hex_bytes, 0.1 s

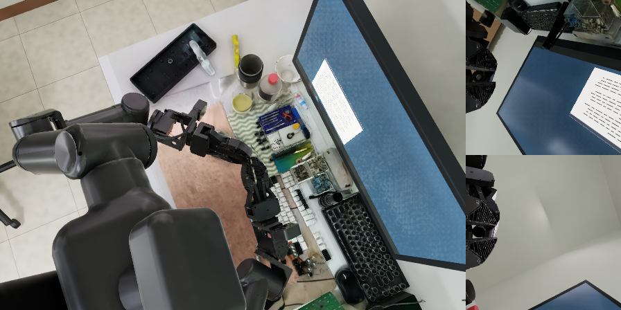R 50 905 179, -24 -30 92, 87 36 34, 15. L 38 917 198, 94 4 -35, 20 -88 43, 15. Camera 1199, 0 98 21, 100 0 0

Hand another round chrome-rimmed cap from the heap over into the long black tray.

800800800800800800BB9800800800800800800FFF
